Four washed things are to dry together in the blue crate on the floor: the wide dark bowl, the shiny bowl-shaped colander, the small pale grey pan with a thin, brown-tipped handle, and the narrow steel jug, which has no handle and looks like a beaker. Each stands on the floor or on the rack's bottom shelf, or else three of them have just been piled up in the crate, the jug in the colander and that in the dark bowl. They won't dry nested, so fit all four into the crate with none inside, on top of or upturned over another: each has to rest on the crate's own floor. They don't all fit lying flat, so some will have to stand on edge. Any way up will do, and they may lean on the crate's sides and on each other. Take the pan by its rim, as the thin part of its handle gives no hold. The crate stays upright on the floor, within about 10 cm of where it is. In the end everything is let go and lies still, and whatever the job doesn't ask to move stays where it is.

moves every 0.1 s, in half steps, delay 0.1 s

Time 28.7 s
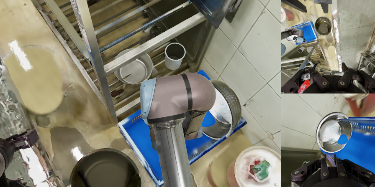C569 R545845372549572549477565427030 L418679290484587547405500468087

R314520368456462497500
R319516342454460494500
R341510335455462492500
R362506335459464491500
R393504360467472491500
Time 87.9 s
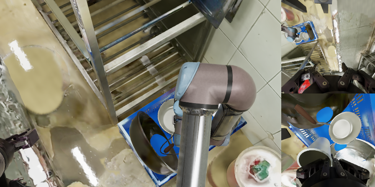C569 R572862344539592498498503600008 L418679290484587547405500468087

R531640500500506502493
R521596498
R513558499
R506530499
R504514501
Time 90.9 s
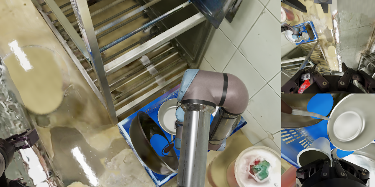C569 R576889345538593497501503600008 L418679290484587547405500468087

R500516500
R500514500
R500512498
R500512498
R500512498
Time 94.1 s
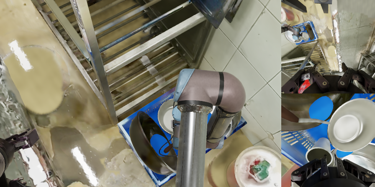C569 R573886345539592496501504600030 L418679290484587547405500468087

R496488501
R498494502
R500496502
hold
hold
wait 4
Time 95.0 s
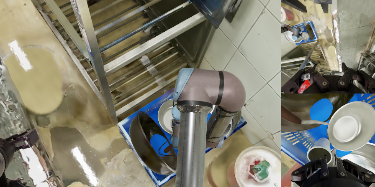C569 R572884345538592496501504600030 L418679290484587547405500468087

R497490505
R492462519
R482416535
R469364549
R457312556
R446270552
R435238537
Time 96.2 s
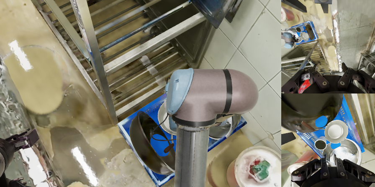C569 R561835354538592496501504600030 L418679290484587547405500468087

R451318444
R463364451
R475412464
R487450477
R492474488
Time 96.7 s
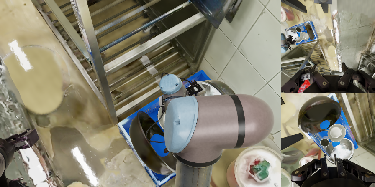C569 R554809348538592496501504600030 L418679290484587547405500468087

R495488493
R497494497
hold
hold
hold
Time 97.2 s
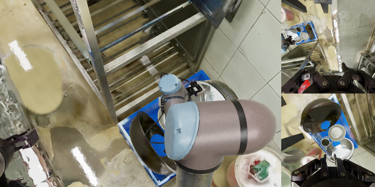C569 R553807346538592496501504600030 L418679290484587547405500468087

hold
hold
hold
hold
hold
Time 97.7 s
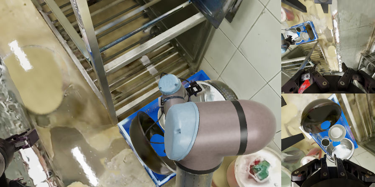C569 R553807346538592496501504600030 L418679290484587547405500468087

hold
hold
hold
hold
hold
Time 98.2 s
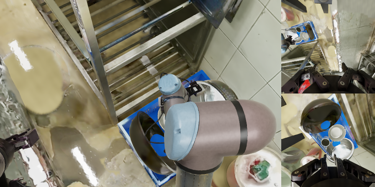C569 R553807346539592496501504600030 L418679290484587547405500468087

hold
hold
hold
hold
hold
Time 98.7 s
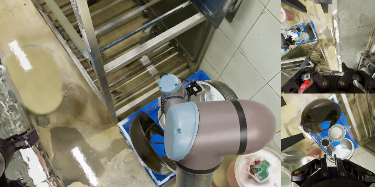C569 R553807346539592496501504600030 L418679290484587547405500468087

done
